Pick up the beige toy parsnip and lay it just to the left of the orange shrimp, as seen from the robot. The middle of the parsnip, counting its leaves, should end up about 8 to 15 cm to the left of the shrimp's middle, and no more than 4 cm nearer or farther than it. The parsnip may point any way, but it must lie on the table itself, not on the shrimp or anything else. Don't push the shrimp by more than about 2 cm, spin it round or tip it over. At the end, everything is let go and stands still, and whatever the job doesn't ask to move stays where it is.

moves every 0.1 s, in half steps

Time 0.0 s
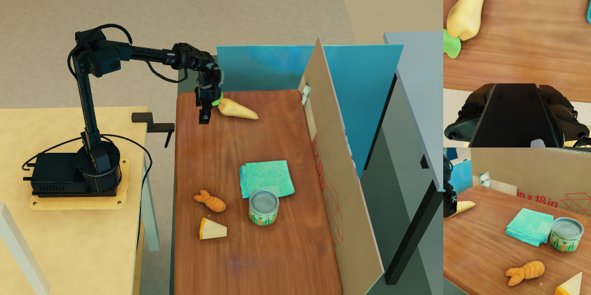C550 R487734473493600502486497599051

R510500513499508499500
R519500523499520499500
R535500547497532497500
R543502564497540497500
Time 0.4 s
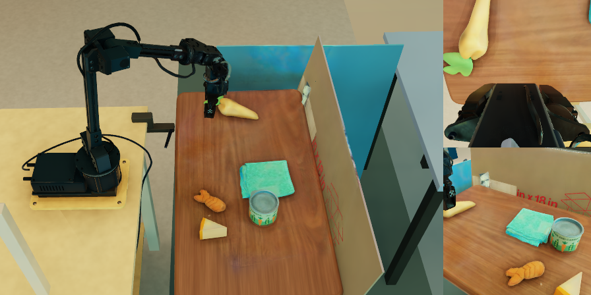C550 R493733480496600503505497600051

R548508573496542496500
R551512573496544496500
R540524559494536497500
R529536541496528499500
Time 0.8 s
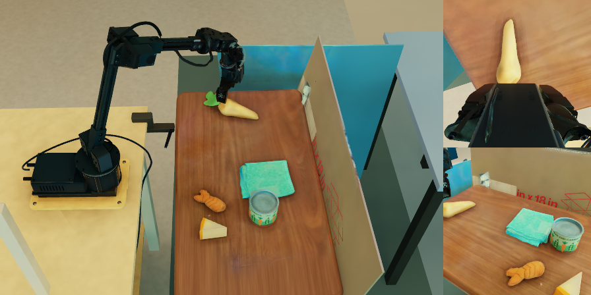C550 R502736493499600502534498594051

R515540524497514500500
R510540516
R503518503
R496498493
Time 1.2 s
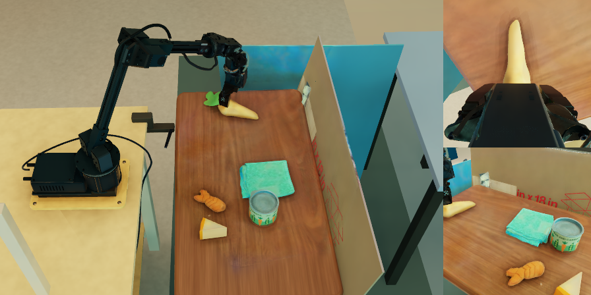C550 R504742495497600501537500593051

R496492493
R497494494
R499494496
R499496496
R499496496
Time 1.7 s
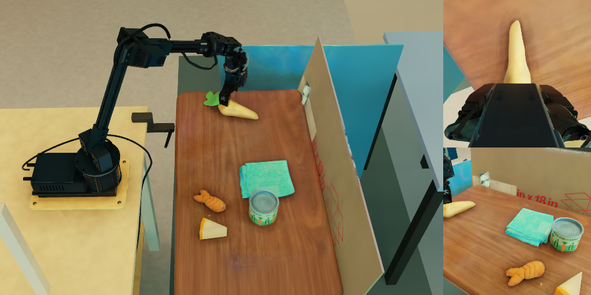C550 R504742495498600501537500593051

R499496496
R500496497
hold
hold
hold
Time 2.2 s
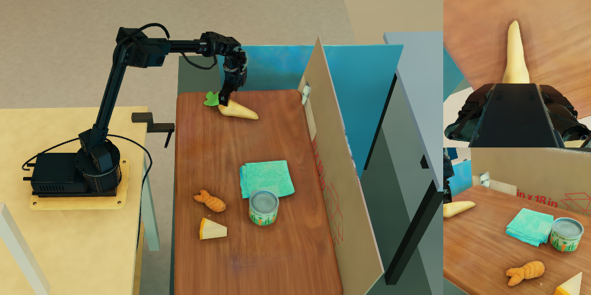C550 R504741495499600501537500593051

hold
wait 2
R501518499
R501536501
R500550500
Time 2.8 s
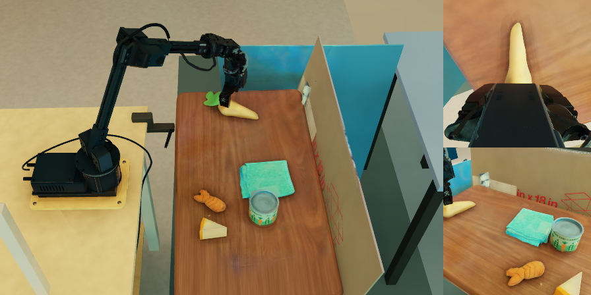C550 R504742495501600502537497593051

R497558497
R497548497
R497536497
R500522497499502501464
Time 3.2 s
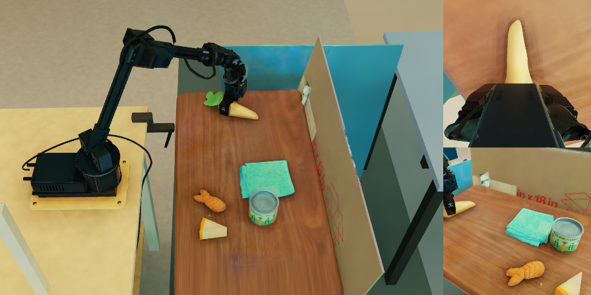C550 R504751495500600502537498593045

R499512496497502503464
R499508496497500503477
R499506499499500501485
R499506499499500501485
R499506499499500501485
R499492499
R499478499
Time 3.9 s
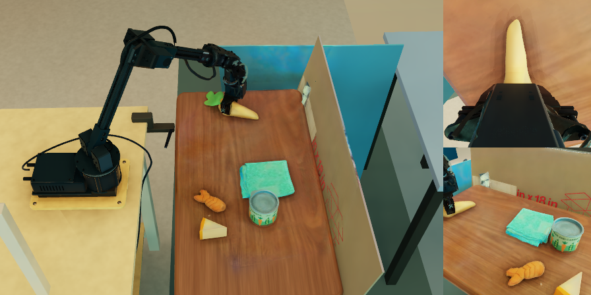C550 R504751495500600501538499593031

R500456500
R499440499
R503440500
R504446501
